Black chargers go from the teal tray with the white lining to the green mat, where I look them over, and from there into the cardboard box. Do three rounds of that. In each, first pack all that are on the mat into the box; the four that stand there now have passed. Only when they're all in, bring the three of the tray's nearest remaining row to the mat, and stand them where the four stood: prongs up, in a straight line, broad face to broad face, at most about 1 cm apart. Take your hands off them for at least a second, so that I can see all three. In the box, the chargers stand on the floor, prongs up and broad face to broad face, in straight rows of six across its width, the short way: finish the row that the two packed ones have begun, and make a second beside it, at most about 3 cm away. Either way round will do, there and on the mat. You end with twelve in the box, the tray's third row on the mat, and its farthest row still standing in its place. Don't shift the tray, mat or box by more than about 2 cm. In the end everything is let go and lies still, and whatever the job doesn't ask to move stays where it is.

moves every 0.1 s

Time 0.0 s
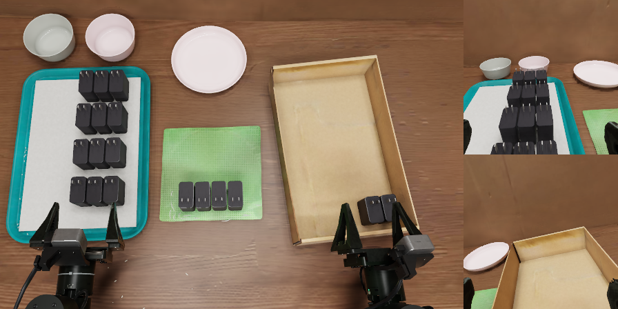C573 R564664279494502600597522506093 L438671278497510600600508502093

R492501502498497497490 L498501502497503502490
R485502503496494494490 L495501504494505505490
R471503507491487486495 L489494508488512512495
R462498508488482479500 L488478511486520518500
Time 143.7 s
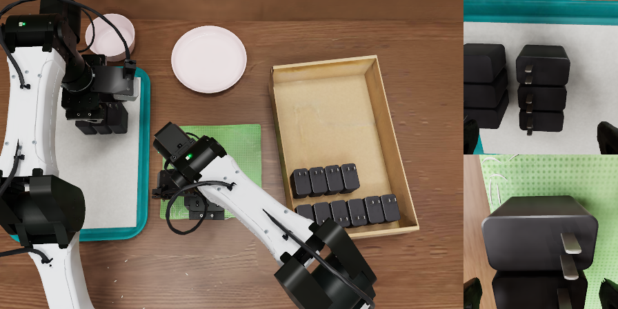C573 R492706291501600501500499600082 L434686335498600504504504400082

R500503498
R500503498
R500503498
R500502499
R500501499
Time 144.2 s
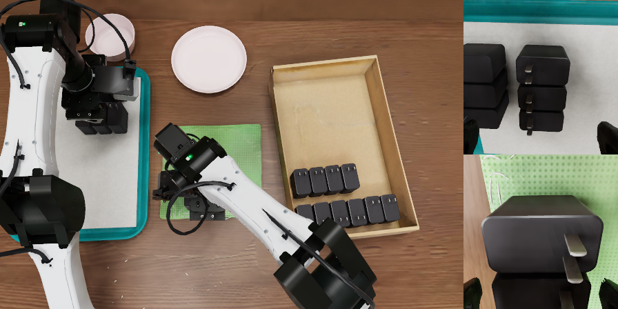C573 R492706290501600500499500600082 L434686335498600504504504400082

hold
hold
hold
hold
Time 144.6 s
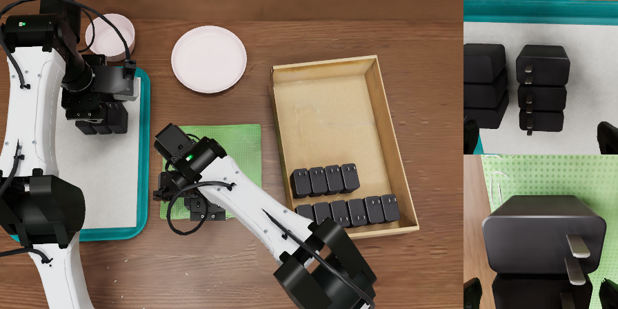C573 R492707290501600500498500600082 L434686335498600504504504400082

R496493500501499501460
R493488501502499502460
R494488502502499502479
R494488503502499502486
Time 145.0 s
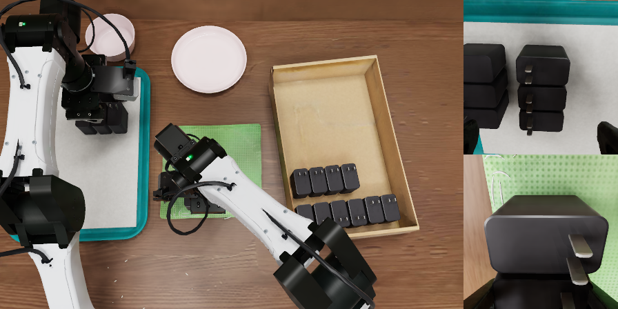C573 R492707290501600500498500600056 L434686335498600504504504400082

R493488504502499503486
R493488504503500503486
R497475507503501504490
R502461509504501504490
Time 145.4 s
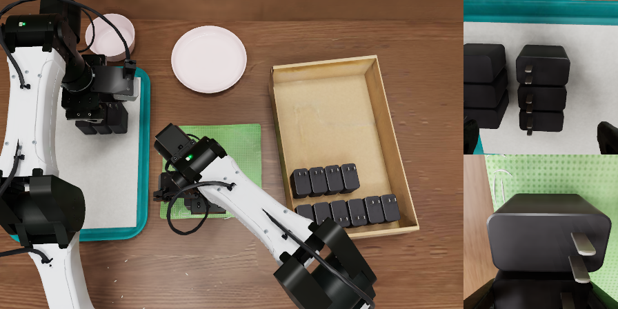C573 R493706290502600499498501600056 L434686335498600504504504400082

R511438511505501505490
R518417513506500506490
R539413515506499506490
R554421515507498506490
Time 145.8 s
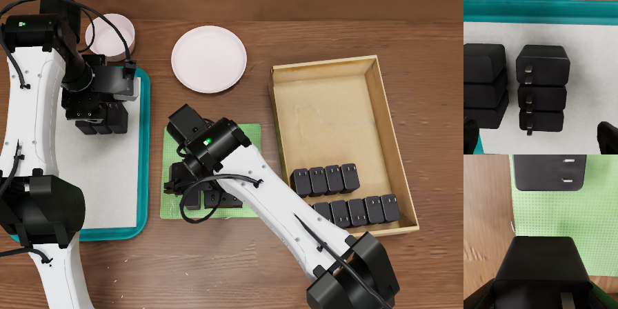C573 R503688291503600498498502600056 L434686335498600504504504400082

R571446516506496505490
R578466518506494504490
R585484515504492502490
R586492513503491501490
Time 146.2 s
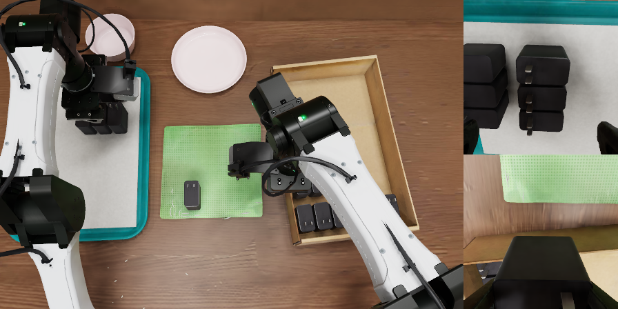C573 R527678296501600501499499600056 L434686335498600504504504400082

R586493512503490500490
R585491512503489500490
R582492516503489500490
R580495520503489500490
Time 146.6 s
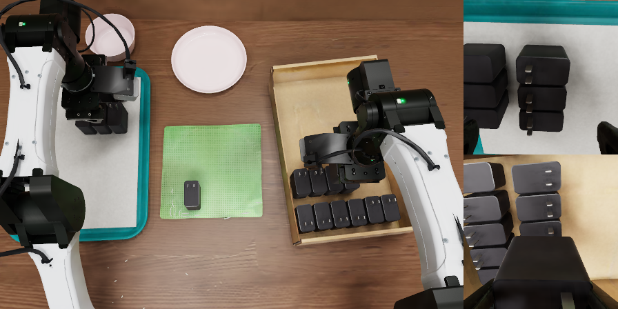C573 R561678301501600501496499600056 L434686335498600504504504400082

R565507514501490501490
R552519510499491501490
R528523504498492501490
R513522499497494501490
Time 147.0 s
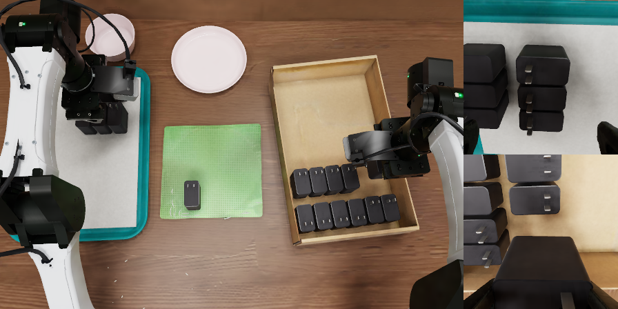C573 R578683304502600501491499600056 L434686335498600504504504400082

R503514497497496502490
R501508498498498501490
R501505498
R501504498
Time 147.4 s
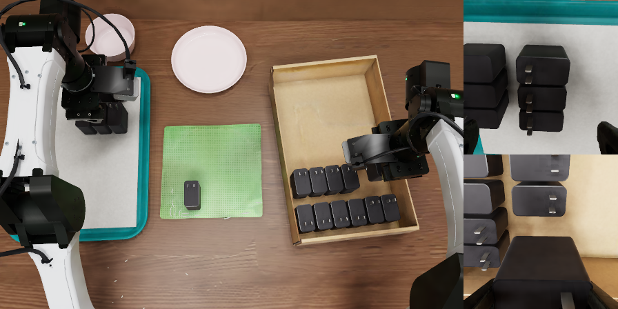C573 R578685303502600500488500599056 L434686335498600504504504400082

R500503498
R500503499
R500502499
R500502499
R500502499
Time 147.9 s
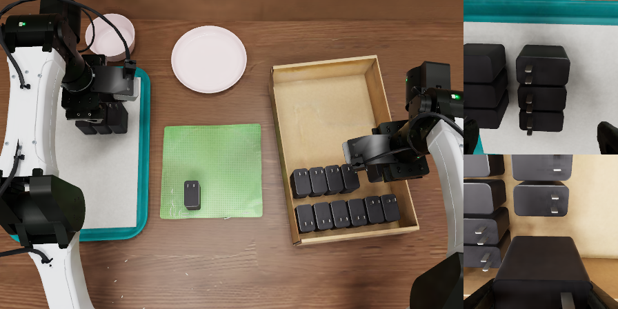C573 R578686303501600499488501599056 L434686335498600504504504400082

hold
hold
hold
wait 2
R500507501
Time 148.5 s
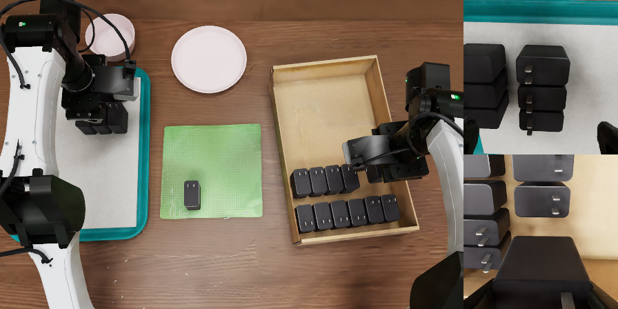C573 R578686303501600499488501599056 L434686335498600504504504400082

R501514501
R496531500500498501490
R490544499499497501490
R489545496498497501490
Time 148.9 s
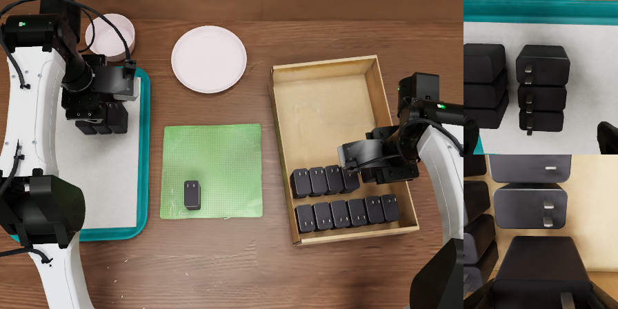C573 R578697304501600501488499599056 L434686335498600504504504400082

R490540494497498501490
R494525496498499500490
R499514497499501500490
R500506499
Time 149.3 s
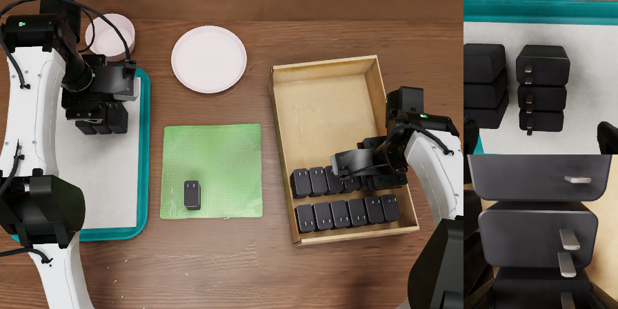C573 R578707303500600499487501599056 L434686335498600504504504400082

R500502500
hold
hold
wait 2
R499491505503501500514
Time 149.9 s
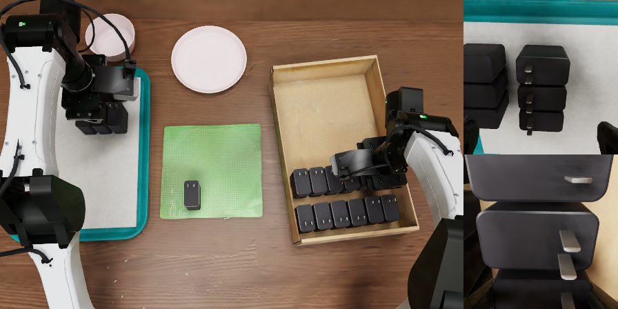C573 R578707303500600499487501599057 L434686335498600504504504400082

R500482510506500499512
R498471510507500499508
R496461511507499499500
R489438510508499499500
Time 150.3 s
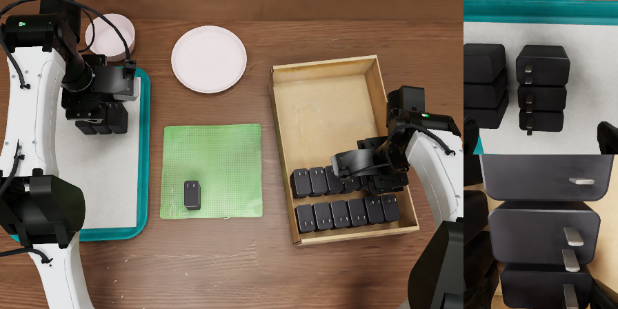C573 R577703302500600498487502599067 L434686335498600504504504400082

R482421510509498499500
R456436502508499500500
R434460494507501500500
R418483488502504500516
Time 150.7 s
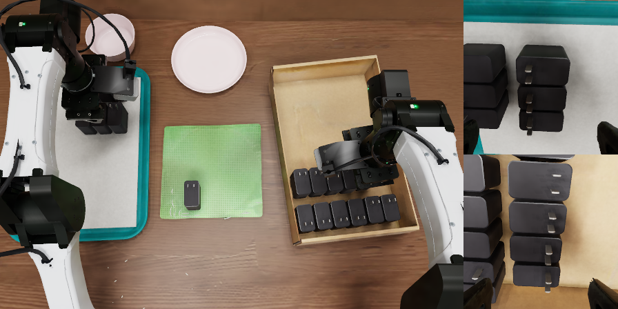C573 R562688302500600502482498598071 L434686335498600504504504400082

R415494488500507500516
R417495487501509500508
R417494489501511501500
R416493490501511501500
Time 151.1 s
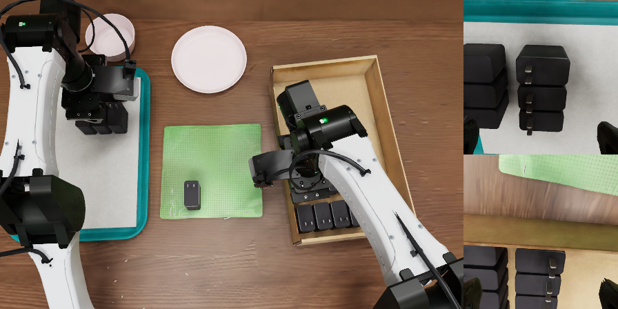C573 R532689297500600500483500598082 L434686335498600504504504400082

R415492491502511501500
R415492489502511501500
R415492488502511501500
R418493489502511501500
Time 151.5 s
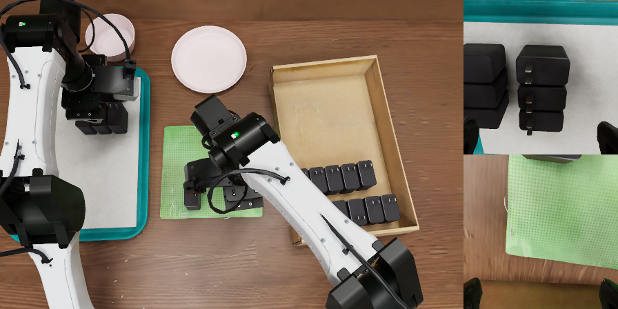C573 R503689292500600500486500599082 L434686335498600504504504400082

R421494489502510501500
R435500493503509502500
R446507497504507502500
R474513502502507500500
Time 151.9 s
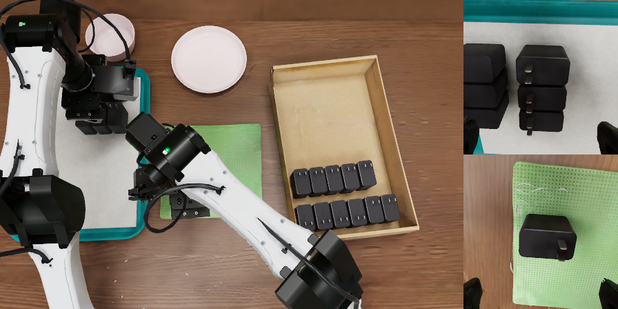C573 R483692289499600500491500600082 L434686335498600504504504400082

R494516506501507498500
R503510506501506498500
R504505505501504499500
R505503503501503498500
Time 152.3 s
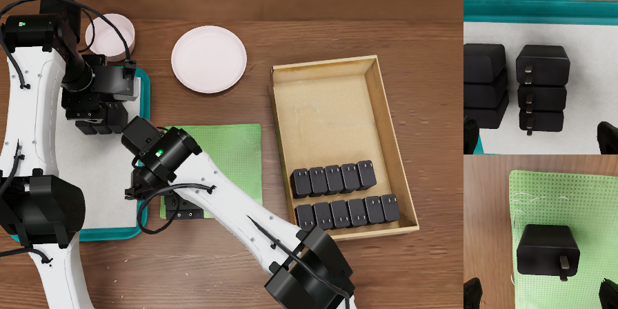C573 R482695289500600499495501600082 L434686335498600504504504400082

R505501504501502498500
R504500504
R504500504
R504500504
R504500504
R503500504
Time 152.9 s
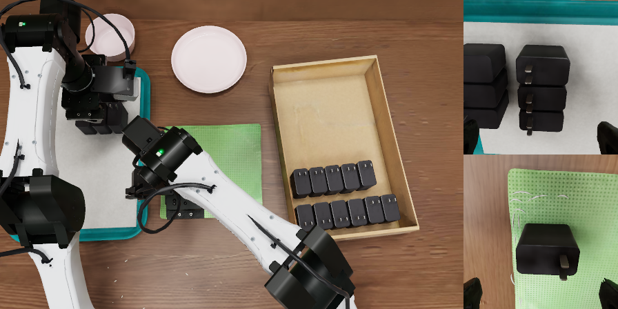C573 R482695289500600499496501600082 L434686335498600504504504400082

R503500503
R501500503
hold
hold
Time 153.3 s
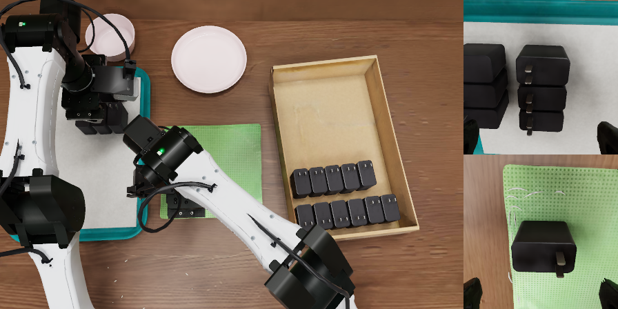C573 R483695290501600500496500600082 L434686335498600504504504400082

hold
R499498501
R499498501
R499498501
R498498501
R498498501
R499498500
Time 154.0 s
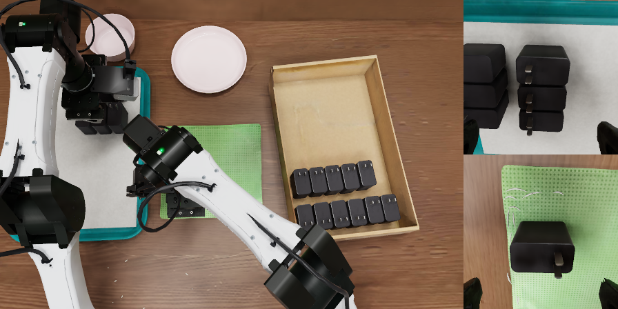C573 R482695290501600500497500600082 L434686335498600504504504400082

R499499500
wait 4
R500506499
R500512499
R501517498
R504523496
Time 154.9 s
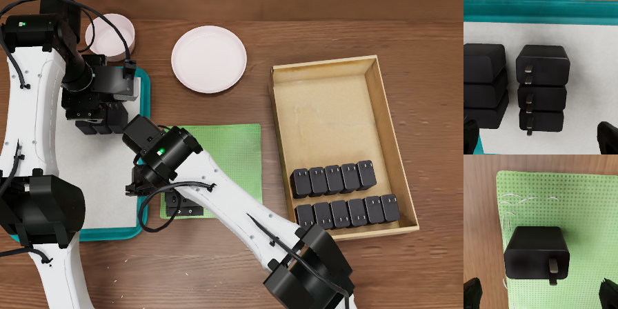C573 R481697291499600502497498600082 L434686335498600504504504400082

R505519495
R505514495
R505510496
R504509496
R504509496
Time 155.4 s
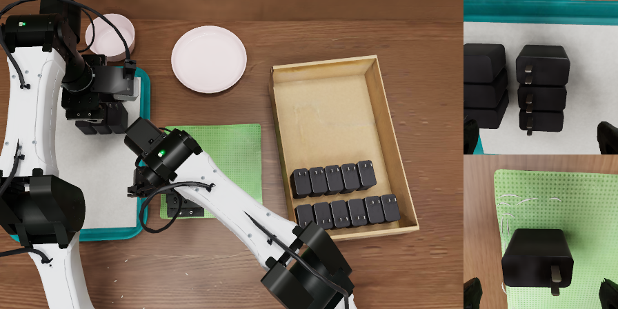C573 R482699291500600501497499600082 L434686335498600504504504400082

R505509496
R504512496
R502515498
R501515499
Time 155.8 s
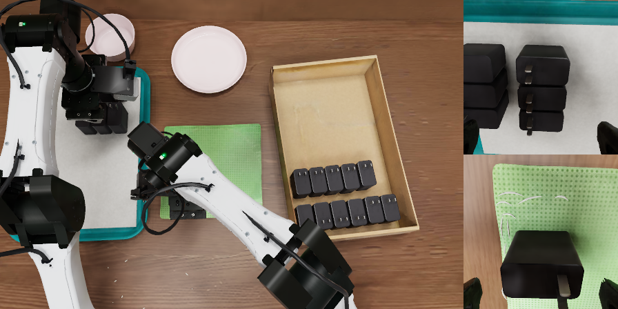C573 R483702290501600501496499600082 L434686335498600504504504400082

R501516499
R501511498
R502507498
R501502499
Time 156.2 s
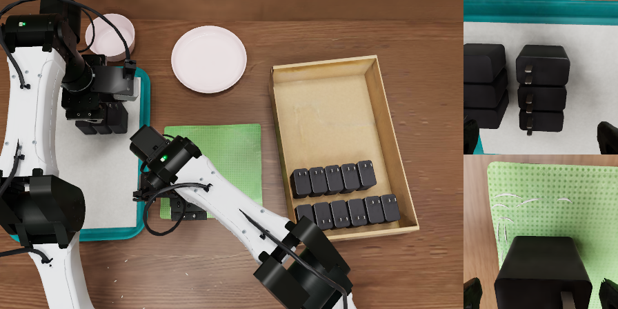C573 R483706290501600500496500600082 L434686335498600504504504400082

hold
hold
hold
R497495500501500502460
R494488500502499503460
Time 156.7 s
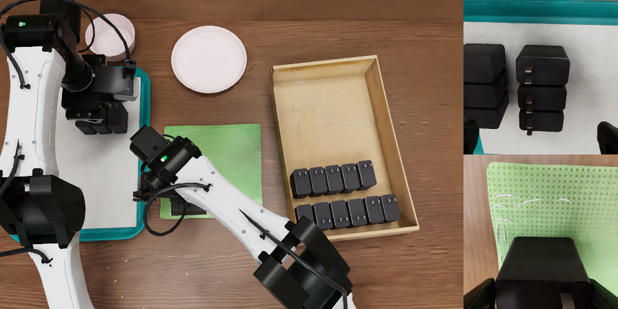C573 R483706290501600500496500600062 L434686335498600504504504400082

R494488500502499503479
R495488500502499503486
R495488500502499503486
R495488500502499503486
R499476503502500503490
R502464506503501504490
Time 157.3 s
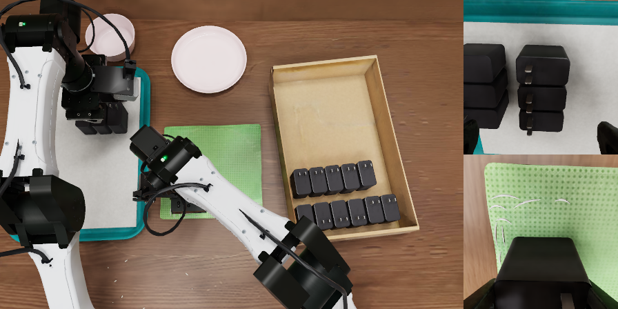C573 R483706290502600500497500600056 L434686335498600504504504400082

R508442507503500505490
R512421510505500506490
R527411513506499508490
R541414512507497508490
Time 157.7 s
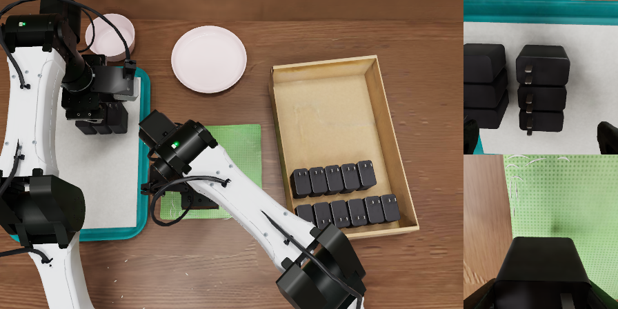C573 R490694290505600497499503600056 L434686335498600504504504400082

R558434513507495507490
R568455515507494506490
R577475512504493503490
R579486512503492502490
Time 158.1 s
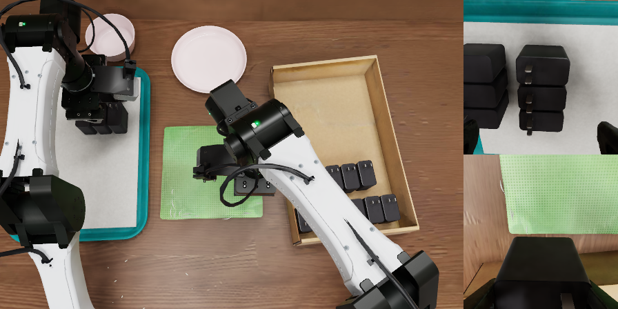C573 R517679295501600501501499600056 L434686335498600504504504400082

R579490511503490502490
R578489510503489502490
R577488509503488502490
R576488510504488502490
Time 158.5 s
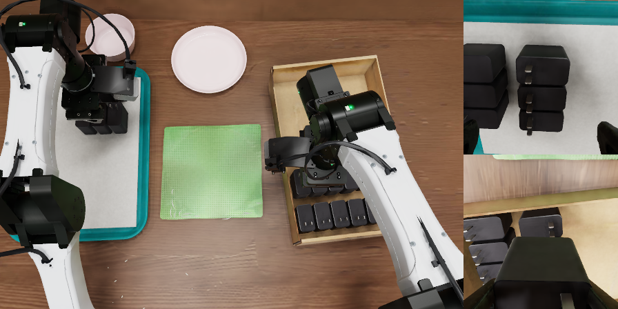C573 R546679299502600500500500600056 L434686335498600504504504400082

R575490513503488501490
R575492515502488501490
R572494515502488501490
R569495517502488501490
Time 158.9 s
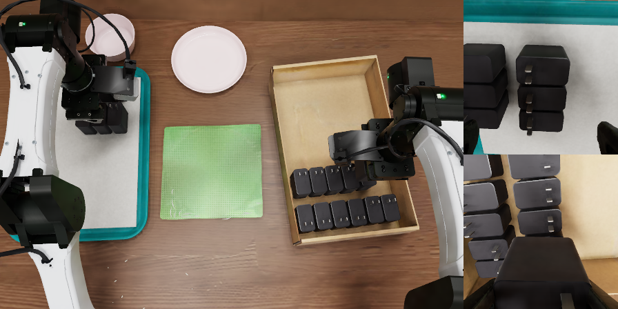C573 R573679302502600501497499600056 L434686335498600504504504400082

R554507512500489502490
R541517507499490502490
R521518505500491502490
R508517503500493502490
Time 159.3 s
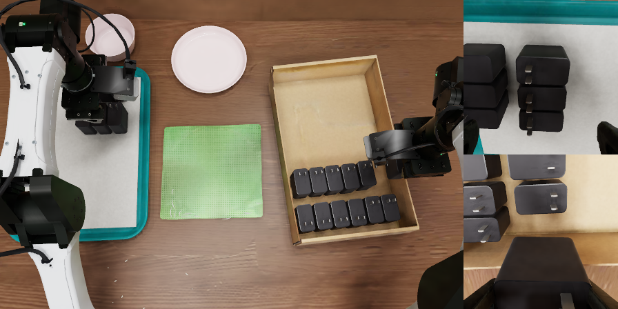C573 R587684304502600500493500600056 L434686335498600504504504400082

R499511499499494502490
R498506499499496502490
R498502500500497502490
R498501500500497502490
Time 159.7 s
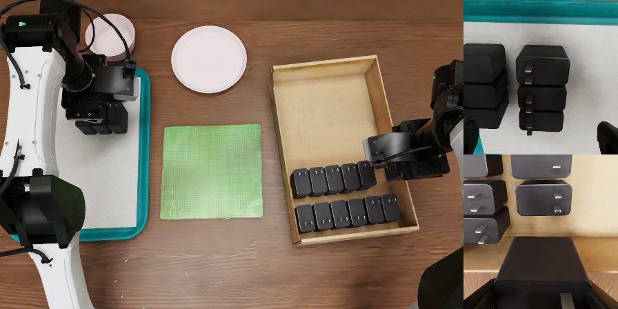C573 R588686304502600499490501600056 L434686335498600504504504400082

R498502500500498502490
R498501500500498502490
R498501500
R498501500
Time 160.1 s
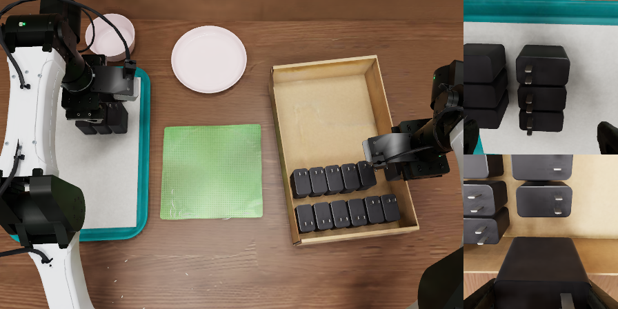C573 R587686304501600500488501599056 L434686335498600504504504400082

hold
hold
hold
hold
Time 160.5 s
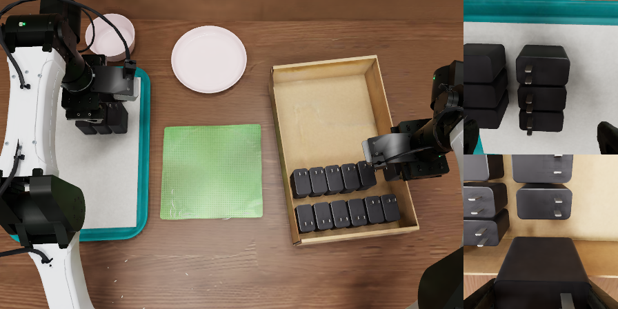C573 R587686304500600500488500599056 L434686335498600504504504400082

hold
R499508500
R497515501500499500490
R493530500499498500490
R490542500499497500490
